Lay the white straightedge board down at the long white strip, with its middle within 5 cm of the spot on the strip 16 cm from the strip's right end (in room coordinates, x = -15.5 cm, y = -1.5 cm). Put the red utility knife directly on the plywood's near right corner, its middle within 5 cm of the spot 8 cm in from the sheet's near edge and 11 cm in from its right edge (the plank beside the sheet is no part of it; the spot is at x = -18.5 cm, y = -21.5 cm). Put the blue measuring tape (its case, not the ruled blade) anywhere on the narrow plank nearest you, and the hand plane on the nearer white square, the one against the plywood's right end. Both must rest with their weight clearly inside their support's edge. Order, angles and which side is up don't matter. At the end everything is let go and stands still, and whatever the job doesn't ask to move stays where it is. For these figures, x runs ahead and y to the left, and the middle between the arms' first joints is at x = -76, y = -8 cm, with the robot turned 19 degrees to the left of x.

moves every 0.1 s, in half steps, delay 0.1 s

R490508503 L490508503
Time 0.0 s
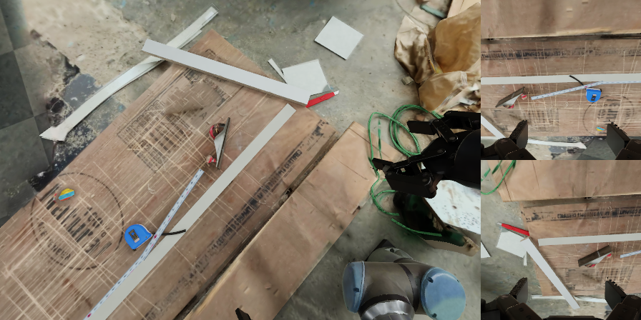C580 R561607276467587535427500431088 L489606203468588535428502430088

R478516506 L481516506
R452536514497506500500 L459538512498500499500
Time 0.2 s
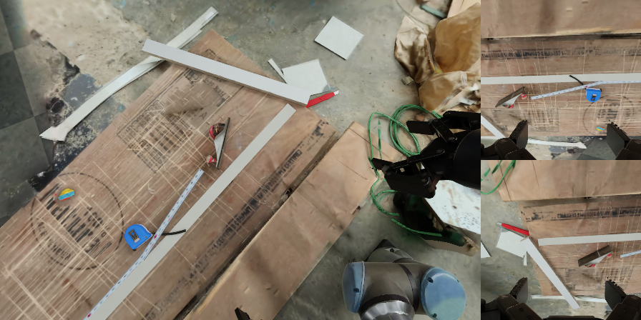C580 R559608276467587535427500431088 L487607204468588535428502430088

R436550519494510498500 L444552518495502496500
R411570526488524496500 L419576525490502493500
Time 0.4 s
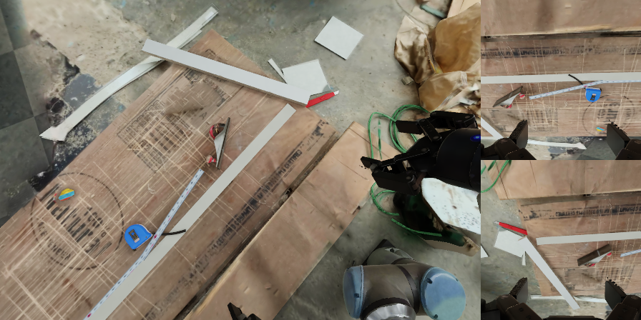C580 R554612278468588535425499434088 L483612205469588535428502430088

R397580531482532494500 L408586529486504489500
R385588534478540496500 L397596531485504486500
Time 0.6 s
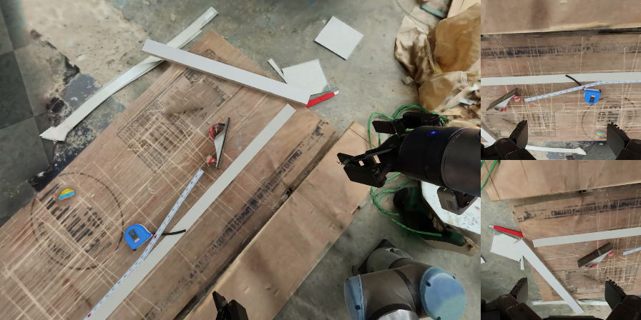C580 R545619280473590534419497441088 L475619208472591531428501431088

R385588534476542495500 L397596531484504485500
R383586533479544494500 L396596532484504485500
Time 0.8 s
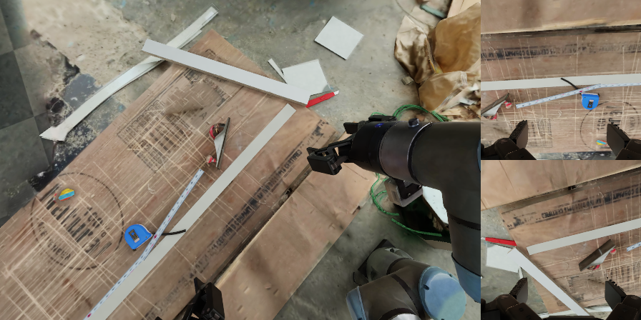C580 R535627283478593530412495452088 L465628211476593527427501432088

R383588533478544493500 L396596532482504487500
R383588533479542494500 L396596532482504487500
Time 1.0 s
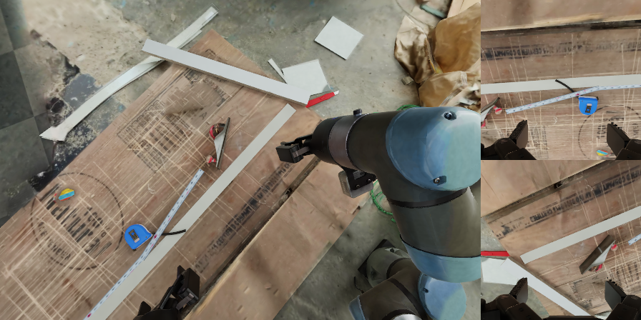C580 R524635286484595526406494466088 L456637214481596522426500433088

R385588534478542493500 L397594531484504485500
R386588532478542493500 L397596531484504485500
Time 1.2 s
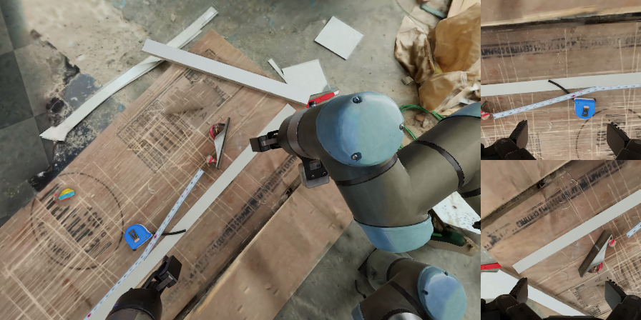C580 R514643289489597521402494479088 L447646216485598516425500434088

R386590532476542495500 L397598531484504485500
R390596530478542496500 L402602531482504487500
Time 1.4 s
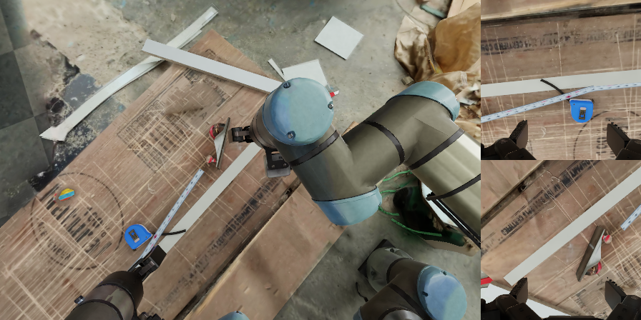C580 R503651292494599515400495493088 L437655219490599512424500435088

R390600530478542493500 L406606529484504485500
R400606527479540494500 L414612525485504486500
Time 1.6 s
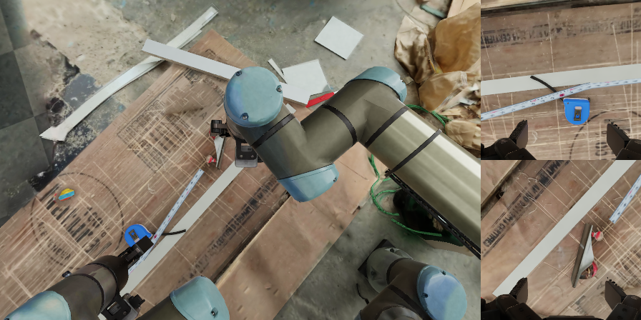C580 R494660295497600509400496506088 L429664222495600506423500436088

R404610525481536496500 L418614523487504488500
R428606519487524498500 L440606517490502493500
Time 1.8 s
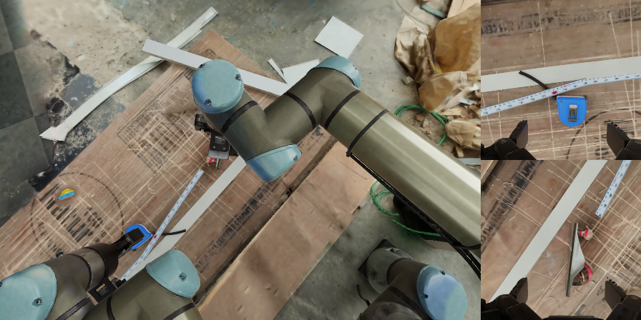C580 R485670297499600503402498518088 L421675224499600502423500437088

R444596515494512498500 L455594514
R471570508 L478568506
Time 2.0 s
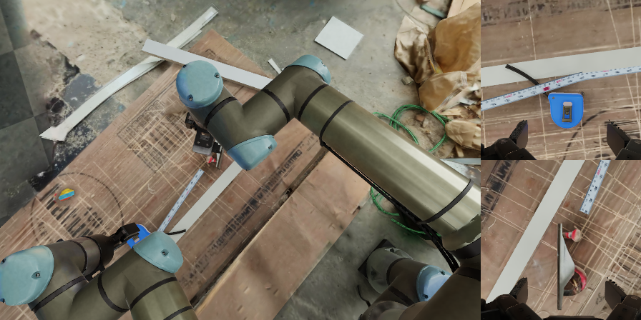C580 R480679299500600500403500523088 L417683226500600500422500437088

R485550504 L486550502
R497524500 L496524499
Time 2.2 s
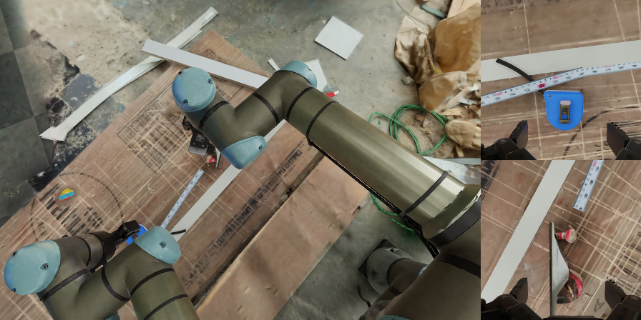C580 R478684299500600500403500523088 L416688226500600500422500437088

R498514499 L498512499
R498504499
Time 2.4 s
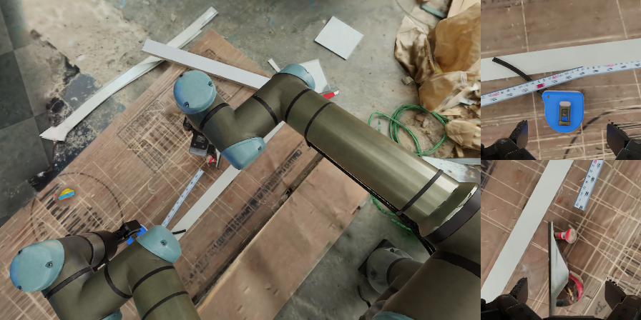C580 R478685299500600500403500523088 L415690226500600500422500437088

hold
hold
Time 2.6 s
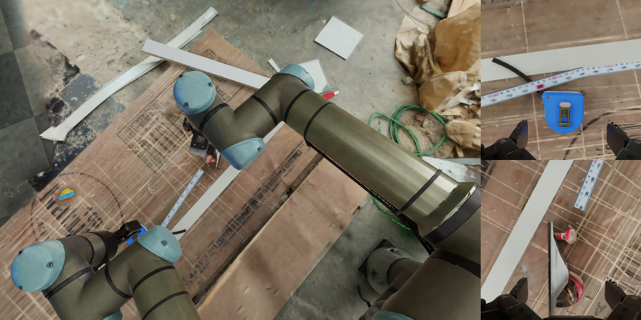C580 R478685299500600500403500523088 L415690226500600500422500437088

hold
R499512502 L497510500
R499524502 L496520502
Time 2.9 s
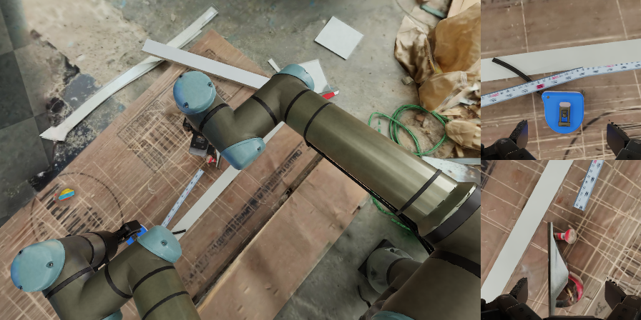C580 R478686299500600500403500523088 L415690226500600500422500437088

R499552502 L494548501500504500500
R497572500 L494568501
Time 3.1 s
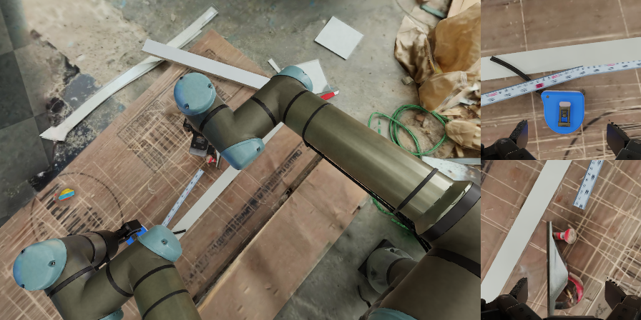C580 R477689299500600500403500523088 L415693226500600500422500437088

R497588500 L497582500
R498588499 L500580500
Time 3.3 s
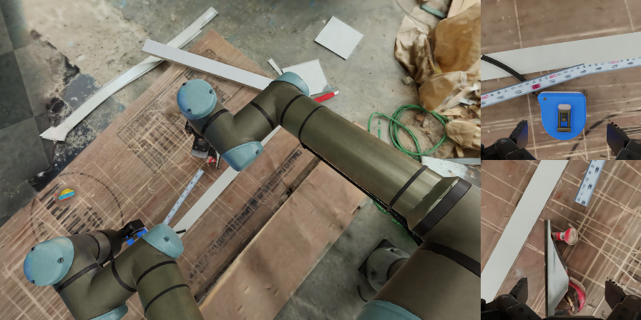C580 R477697300500600500403500523088 L414700226500600500421500438088

R500568500 L501562498
R500548500 L501546498
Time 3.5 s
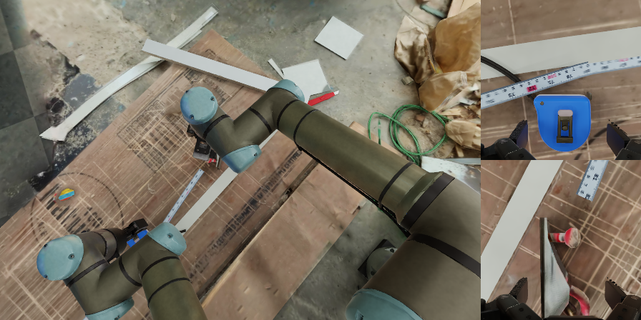C580 R477705299500600500403500523088 L414707226500600500421500438088

R500528500 L500528500
R503524500 L500524500
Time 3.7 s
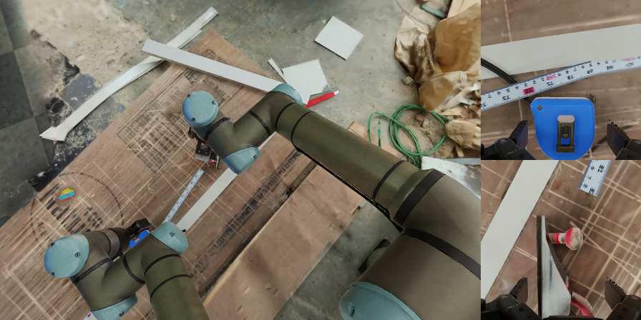C580 R477707300500600500403500523088 L414709226500600500421500438088

R501514498 L500514500
R500506500 L501508498
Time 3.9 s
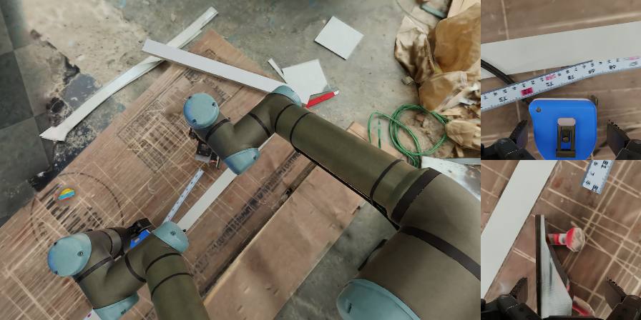C580 R477709299500600500403500523088 L414711226500600500421500438088

hold
hold
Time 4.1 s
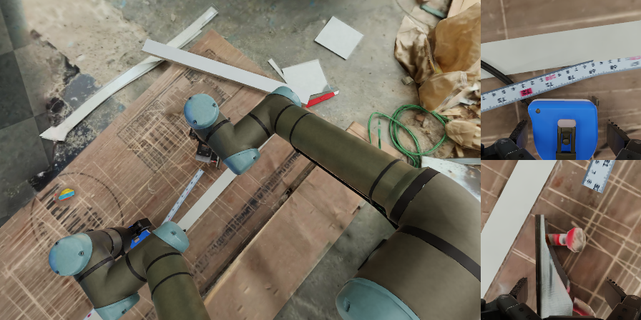C580 R477709299500600500403500523088 L414711226500600500421500438088

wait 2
R500500500500498500460 L500500500500502500460
R500500500500498500460 L500500500500502500460
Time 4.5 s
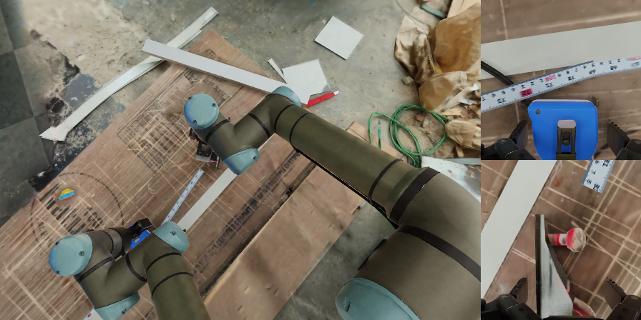C580 R477709299500600500403500523086 L414711226500600500421500438086

R500500500500500500460 L500500500500502500460
R500500500500500500460 L500500500500500500460
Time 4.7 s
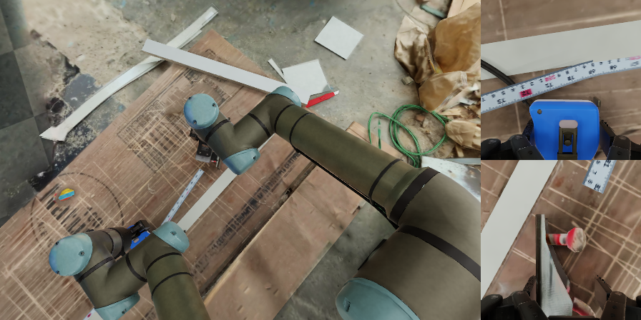C580 R477709300500600500403500523058 L414711226500600500421500439065

R500500500500500500460 L500502500500500500460
R502500501500500500460 L500502500500500500460
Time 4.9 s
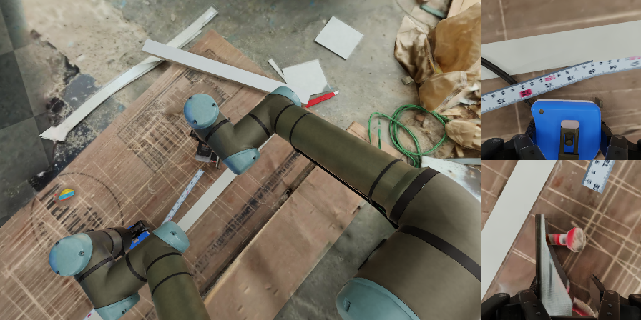C580 R477709299500600500403500523058 L414711226500600500421500439065

R500490500500500500460 L498498503500496500460
R500482500 L494496508500490500490
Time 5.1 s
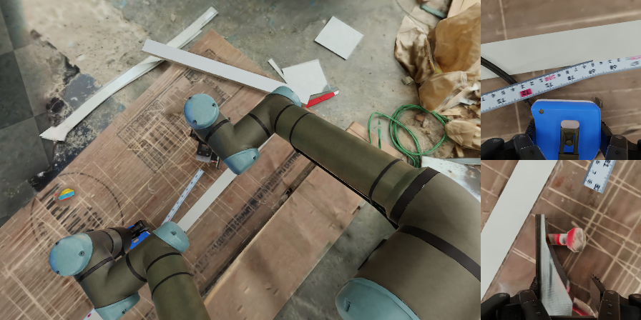C580 R477709299500600500403500523058 L414711226500600500421500439065

R502462501 L491496508500484500490
R501442506 L492498507500482500490
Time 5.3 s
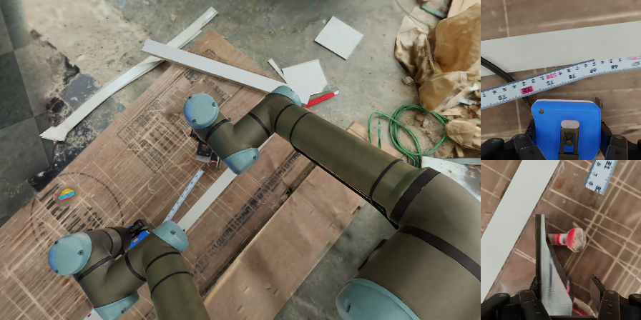C580 R477707299501600500403501523058 L414711227500600500424500435065

R525438524502496501490 L496498505500480500490
R548446543500492500490 L496498505500480500490
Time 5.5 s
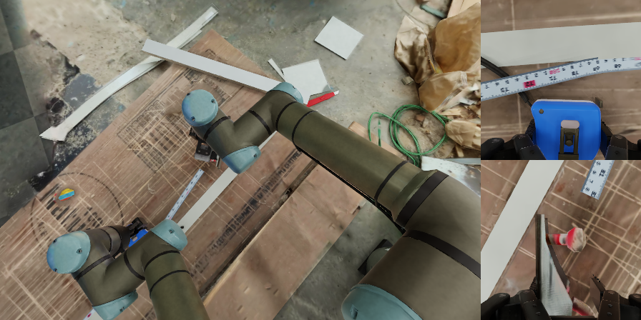C580 R478702300500600500403500522058 L413711227500600500428500430065

R575464563499478502490 L495498506500478500490
R584476568499468502490 L495500506500478500490
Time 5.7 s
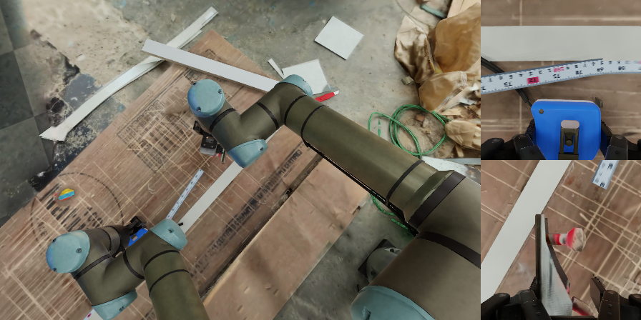C580 R484699305501600499402501518058 L413711228500600500433500426065

R591486573499456504490 L493498510500466500490
R591490573500452503490 L490498513500456500490
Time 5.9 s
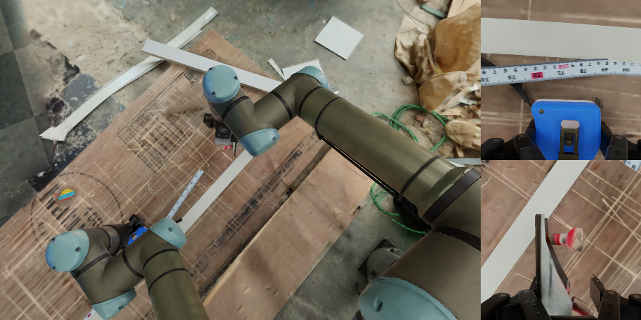C580 R493698312500600499400500505058 L413711228500600500440500420065

R591494573499450504490 L483480520500444500490
R591494573500450503490 L479464524500440500490
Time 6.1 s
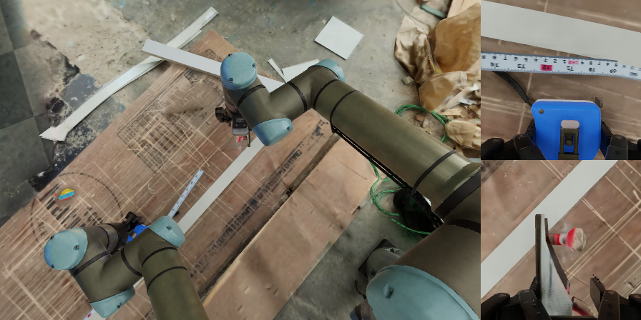C580 R501697318500600498401499489058 L411710230500600500454500411065

R589494571499450504490 L490412520500460500490
R589494574500450503490 L503376510500484500490
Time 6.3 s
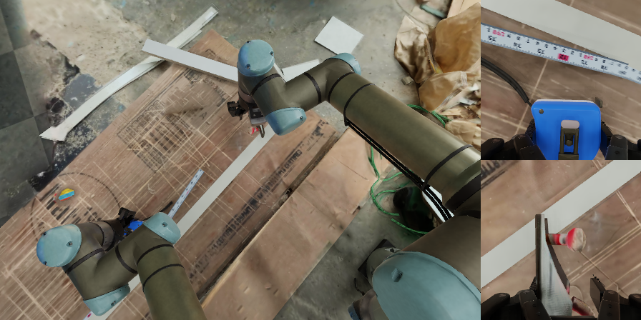C580 R509698325499600498404498473058 L410705232500600500471500404065

R589494574499450504490 L560386480
R589494574500450503490 L604424458
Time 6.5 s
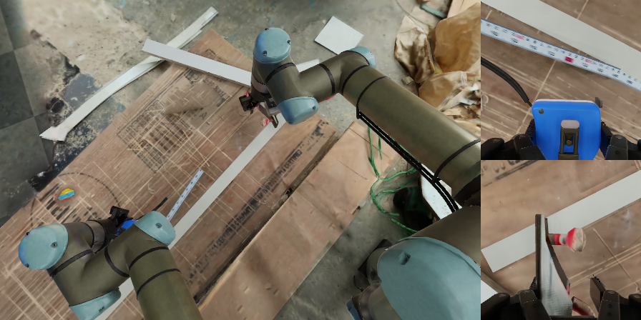C580 R517697331498600497409497458058 L412692231500600500470500405065

R591496573499450504490 L642470436
R589498571500450503490 L641482435
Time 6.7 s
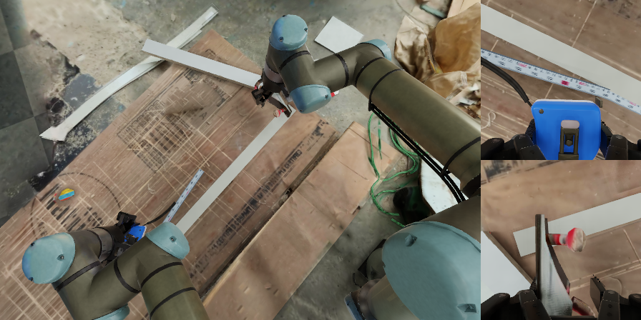C580 R526697338498600496417496444058 L425689225500600500470500405065

R591498573499452504490 L643496435
R589498574500450503490 L645496433
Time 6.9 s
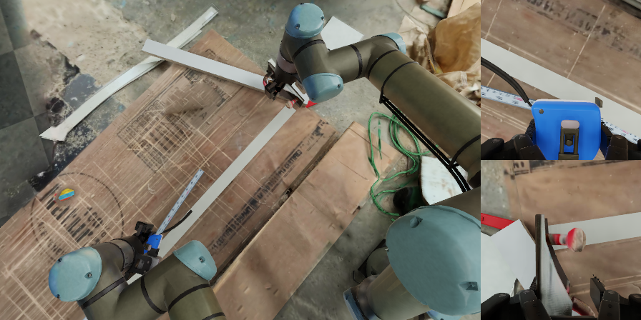C580 R534697344498600496427495432058 L438689219500600500470500405065

R592498574500450503490 L643496435
R591498573500450503490 L645496433
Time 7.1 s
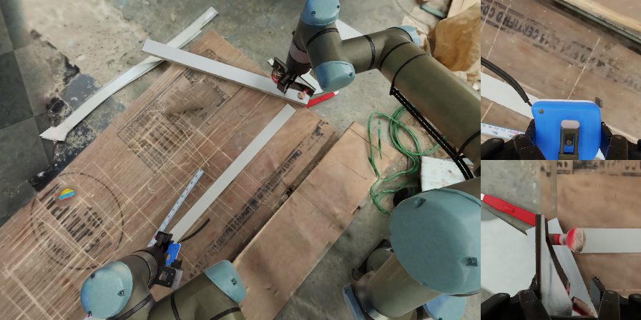C580 R542697350497600495438495421058 L451689213500600500470500405065

R591502573499454502490 L643496435
R589506574499456502490 L643496435
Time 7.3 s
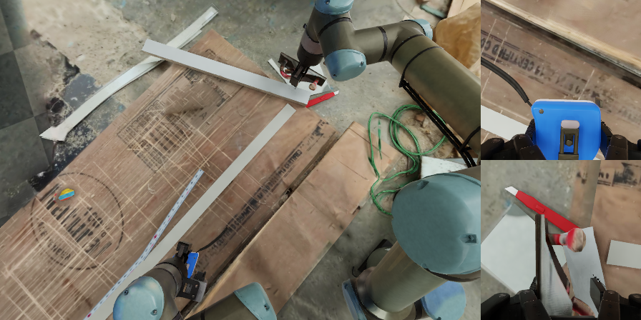C580 R550697357497600494451494413058 L464689207500600500470500405065

R584526568499468502490 L642496434
R581544563500478503490 L645498433
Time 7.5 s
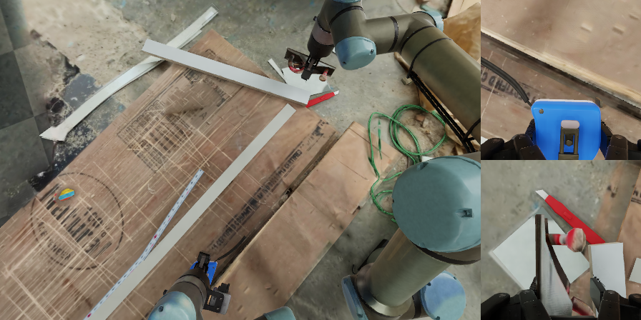C580 R558699363498600494462493408058 L477689201500600500470500405065

R550570540500492500490 L642508434
R523584522 L642518434
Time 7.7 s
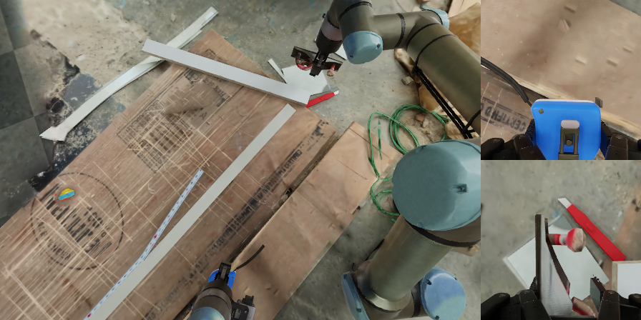C580 R564705368497600493466493406058 L490689195500600500470500405065

R504582505 L603556452
R502570501 L568586469
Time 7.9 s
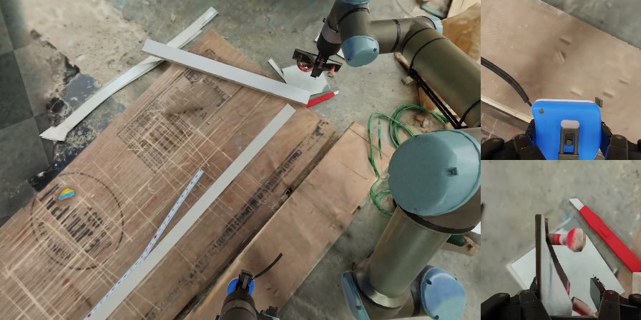C580 R565713368498600493465493406058 L502692189500600500470500405065

R502546501 L526592489
R500532500 L512572494
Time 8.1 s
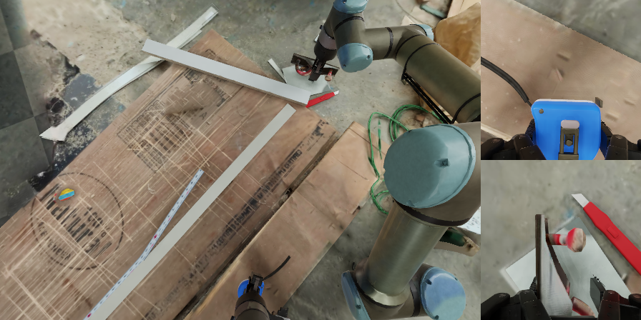C580 R565718368498600493465493406058 L505702187500600500470500405065

R500520500 L499546502
R500516500 L500532500
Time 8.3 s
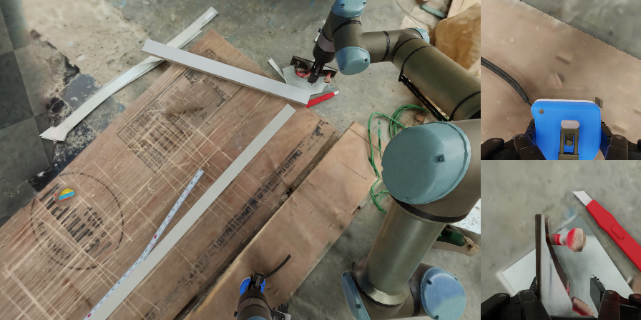C580 R565720368498600493465493406058 L505707187500600500470500405065

R502510501 L499514502
L500506500
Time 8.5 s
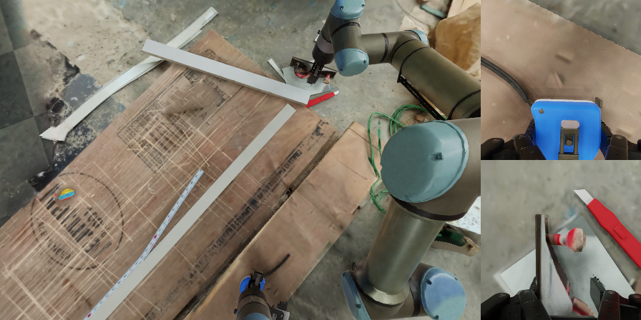C580 R565721368498600493465493406058 L505708188500600500470500405065

hold
hold
